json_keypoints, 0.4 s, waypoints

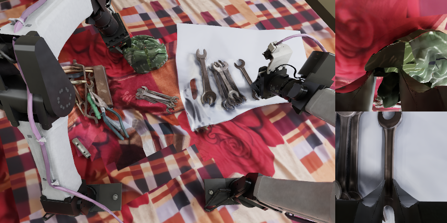R 344 -335 50, 68 18 -71, 30 -95 4, 11. L 492 122 66, 25 -13 -96, 37 -90 22, 31. Camera 104 -8 584, 27 -3 -96, -4 -100 2
{"right": {"points": [261.8, -357.3, 134.7, 339.5, -320.6, 49.5, 348.5, -349.9, 50.6]}, "left": {"points": [461.7, 137.9, 181.4, 501.5, 98.9, 72.1, 482.8, 144.5, 60.8]}}

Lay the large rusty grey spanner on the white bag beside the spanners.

{"right": {"points": [260.1, -357.5, 137.4, 334.8, -312.3, 51.4, 349.2, -359.8, 53.4]}, "left": {"points": [459.4, 141.0, 183.3, 502.1, 94.7, 75.9, 477.5, 154.9, 60.9]}}
